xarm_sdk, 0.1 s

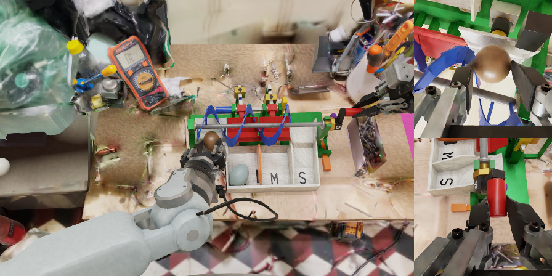R 502 -270 164, -1 64 -77, 100 3 1, 18. L 457 44 102, 77 -16 -62, -1 97 -26, 37. Camera 103 46 844, 44 1 -90, 1 -100 -1
right.set_servo_cartesian([502.1, -270.5, 163.9, 179.4, -40.0, 91.9])
right.set_gripper_position(162)
left.set_servo_cartesian([456.8, 43.7, 102.1, -157.5, 47.7, -162.6])
left.set_gripper_position(344)

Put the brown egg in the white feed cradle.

right.set_gripper_position(0)
left.set_servo_cartesian([458.8, 43.9, 101.9, -157.3, 47.6, -162.4])
left.set_gripper_position(0)
